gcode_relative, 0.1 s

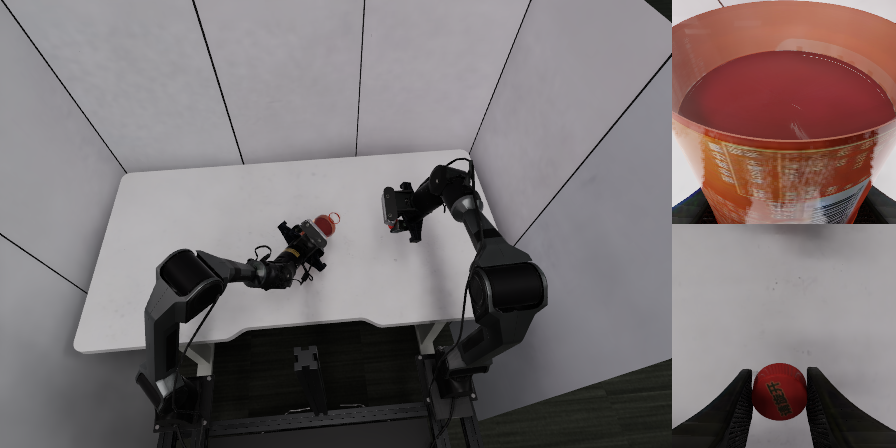R 326 -217 206, 18 36 -91, 98 1 20, 29. L 383 -11 88, 77 -38 -51, -62 -63 -47, 57. Camera -170 -39 983, 55 -4 -84, -8 -100 -1

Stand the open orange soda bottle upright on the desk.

T1 G91 G1 X0.6 Y-8.8 Z-11.4 A-2.2 B0.9 C0.5 S0.0
T2 G91 G1 X1.2 Y2.7 Z0.5 A-1.7 B0.8 C0.1 S15.9
